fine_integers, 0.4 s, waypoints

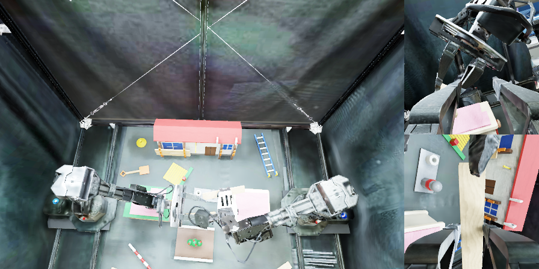R 14 -88 255, 69 13 -71, 70 15 70, 25. L -38 -15 270, -17 -92 36, -97 9 -24, 40. Camera -216 4 1238, 43 -1 -90, 2 -100 2
1434,-8836,25484,15910,19604,7851,2511,-3837,-1458,26952,7098,-11277,14201,3975

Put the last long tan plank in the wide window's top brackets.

4581,-6762,24749,16322,18716,5543,1406,258,1946,24335,11090,-8624,10446,3496
